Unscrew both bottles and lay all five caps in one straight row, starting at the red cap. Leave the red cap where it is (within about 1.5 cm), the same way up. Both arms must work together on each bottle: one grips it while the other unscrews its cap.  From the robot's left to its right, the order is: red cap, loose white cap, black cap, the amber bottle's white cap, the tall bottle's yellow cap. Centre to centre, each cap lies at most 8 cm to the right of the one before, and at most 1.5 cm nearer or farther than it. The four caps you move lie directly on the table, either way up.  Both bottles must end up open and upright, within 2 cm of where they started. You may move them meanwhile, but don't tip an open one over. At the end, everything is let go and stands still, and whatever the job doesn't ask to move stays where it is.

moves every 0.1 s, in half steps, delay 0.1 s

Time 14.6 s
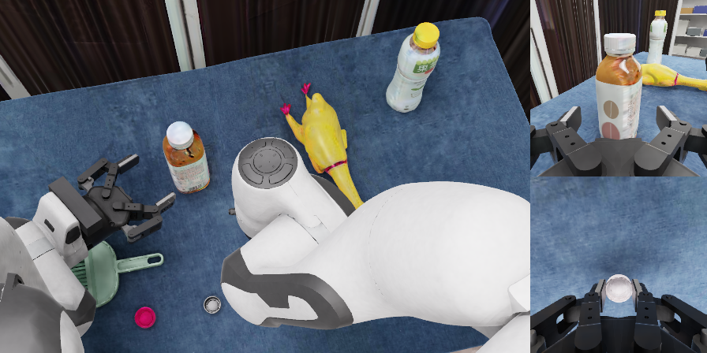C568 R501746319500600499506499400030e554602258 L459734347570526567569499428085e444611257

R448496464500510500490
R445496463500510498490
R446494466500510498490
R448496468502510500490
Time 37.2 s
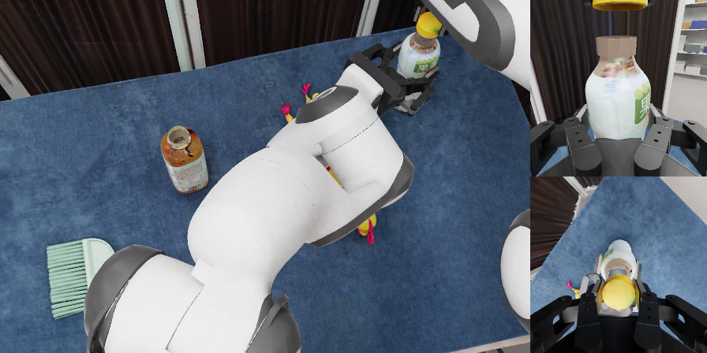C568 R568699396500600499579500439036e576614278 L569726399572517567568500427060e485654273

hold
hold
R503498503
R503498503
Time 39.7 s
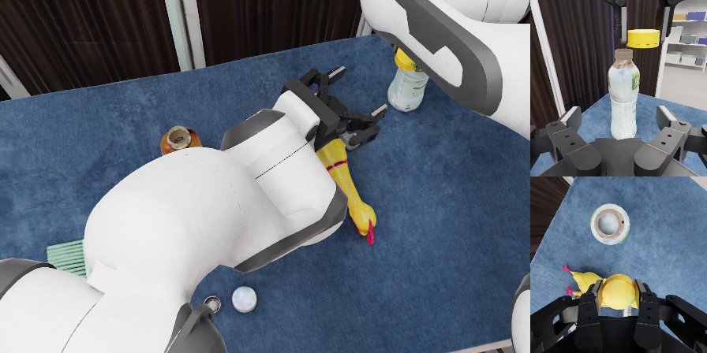C568 R557699380500600500572500431036e572603265 L541716376572525565567500426085e469619261

R476508462500508500490 L447478460493502505500
R466516448500512500490 L445478461493502505500
R462524439502514500490 L445478461494502507500
R465526443502514500490 L445476461494502507500
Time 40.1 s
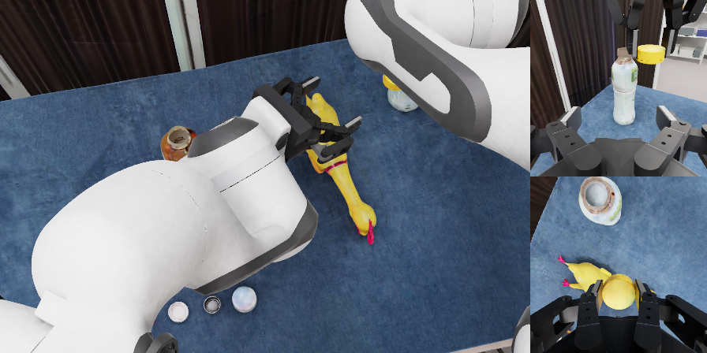C568 R551702370500600499567499426036e570600259 L529711369571531563566500425085e463610253

R471530447502512500490 L447478460495502505500
R468532448500512500490 L445480461493502505500
R468536448502512500490 L445480463493502505500
R470536450502512500490 L445476461495502505500
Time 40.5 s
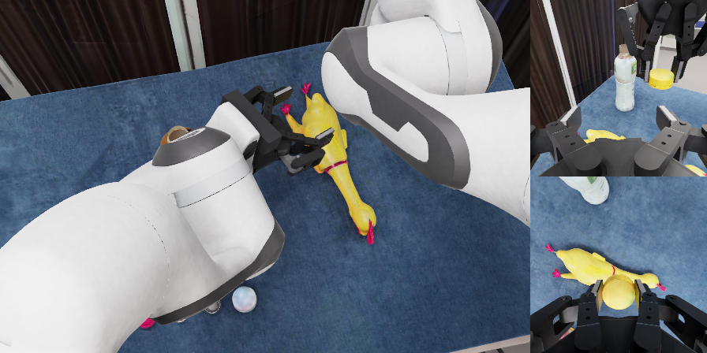C568 R544708359500600499560499420036e568598253 L518706361571537560565500424085e459603244

R470538448502512500490 L445478459494502507500
R470536450500512500490 L445482459492502507500
R470536450502512498490 L445482461493502505500
R470536450502512498490 L443482461495502505500
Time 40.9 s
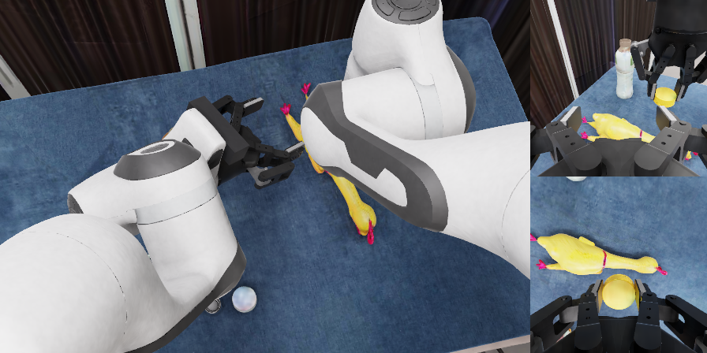C568 R538717349500600499553499415036e567596250 L507702353570542558564500423085e455598234

R470536448502512500490 L443484459495502505500
R470536450500512500490 L445484459495502505500
R472536451500512500490 L445486459493502505500
R470538450502512500490 L443488459492502507500
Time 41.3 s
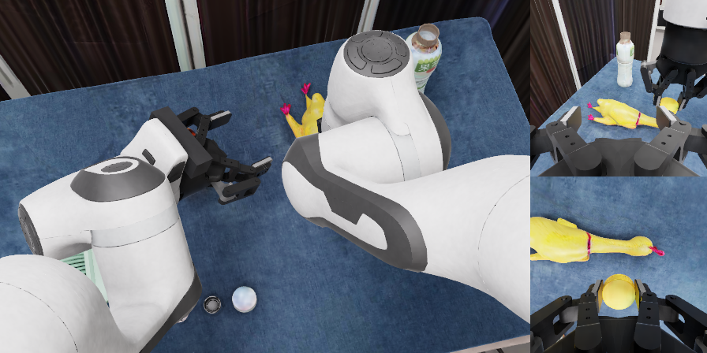C568 R531725339500600499546499411036e565596247 L495699345568548555563500422085e452594224

R472536451502512500490 L443488461494502507500
R472536449502512500490 L443488459495502505500
R472536451502512500490 L443492459493502505500
R470536450502512498490 L441494459493502505500
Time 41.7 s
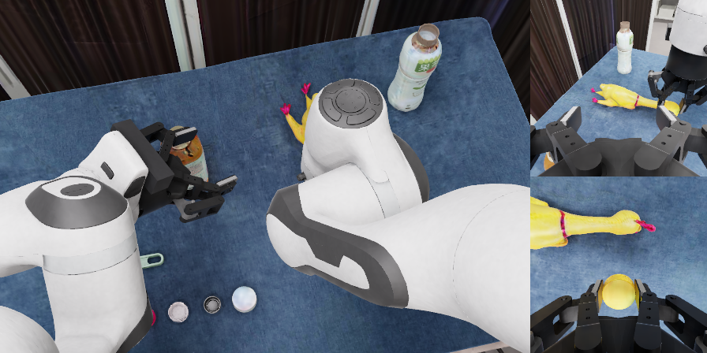C568 R524732328499600499538500408036e563596247 L483696337566553553562500422085e449592214

R470538450500512498490 L449496462495502505500
R469538452500512500490 L455500464495502503500
R471538453502512500490 L476500480
R471538453502512500490 L493500494
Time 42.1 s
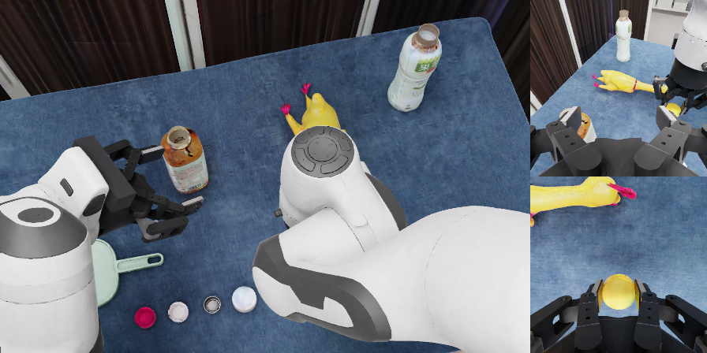C568 R518740318500600499530499405036e561596248 L474696331565556550561500421085e447591208

R468538450502512500490 L503500503
R469538452500512500490
R473538453500512500490
R473540455502510500490
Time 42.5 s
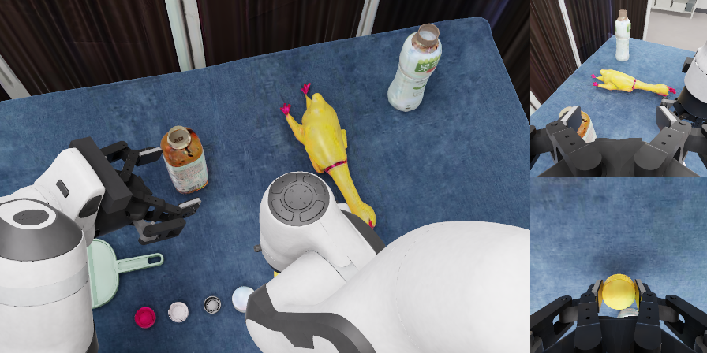C568 R511748307500600499522499402036e558598252 L474696331566556550561500421085e447591207

R485544474502506500490
R496548491
R505530507
R501510504
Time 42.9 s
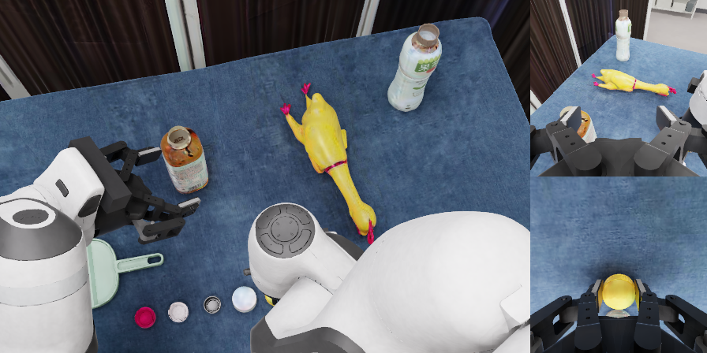C568 R509757304500600499519499402036e555601257 L474696331566556550561500421085e447591207

R498496500502502498527
R500500498500502498527
R504500499500500498527
R502500500500500500519
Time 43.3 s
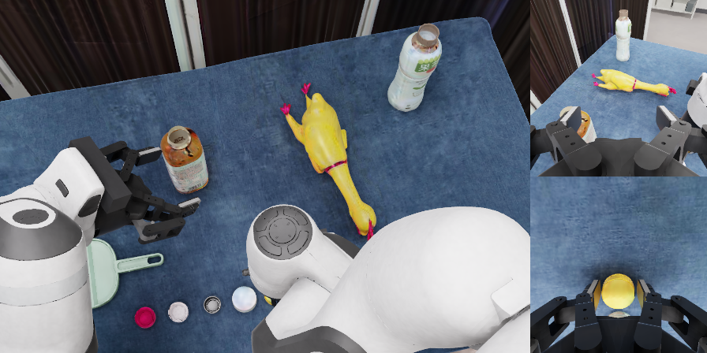C568 R509757303500600500519500402052e555601257 L474696331566556550561500421085e447591207

R502474500500500500511
R502450500
R506430499
R509432496
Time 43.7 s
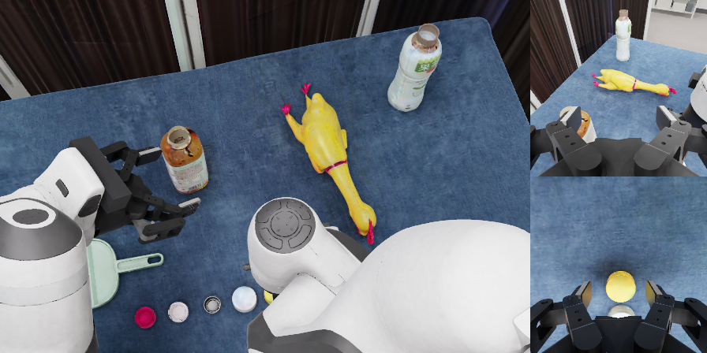C568 R509748304500600500519500402062e557598250 L474696331566556550561500421085e447591207

R515440497
R518440500
R513464499
R509470498
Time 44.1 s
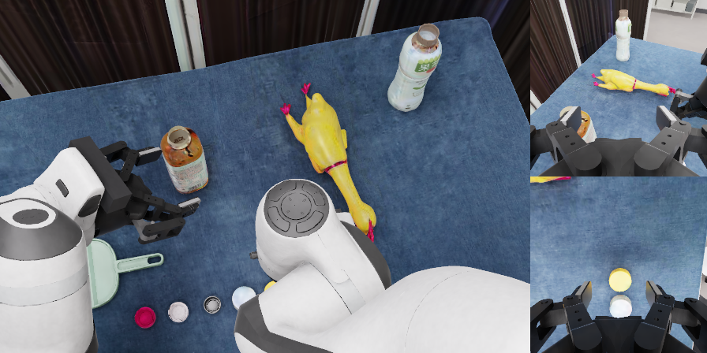C568 R512736305500600500519500402062e560593236 L474696331566556550561500421085e447591207

R511472498
R512460501
R509472498
R505486497
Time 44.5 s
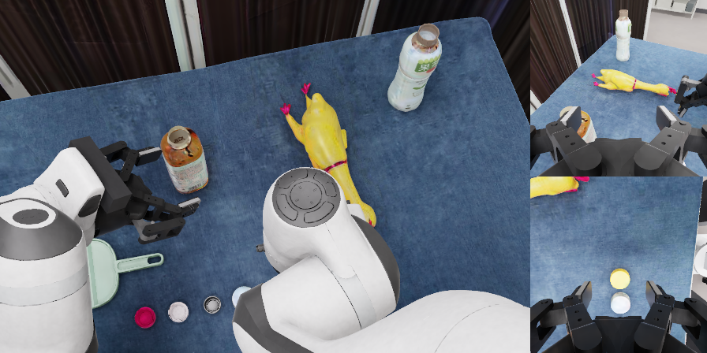C568 R514729305501600500519500402062e562592229 L474696331566556550561500421085e447591207

R506488499
R506482501
R502482498
R501486496
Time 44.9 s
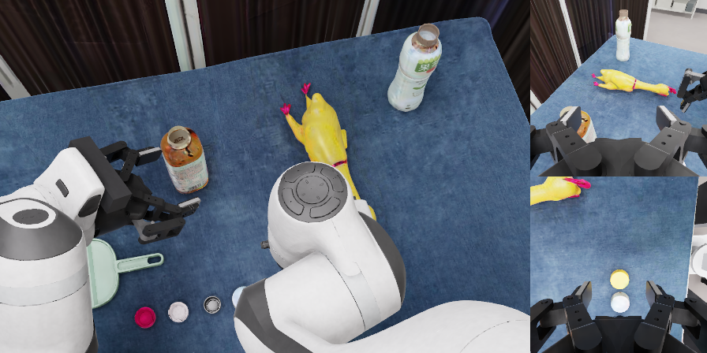C568 R515727305500600500519500402062e563592225 L474696331566556550561500421085e447591207

R504486499
R504484499
R502488498
R498496498
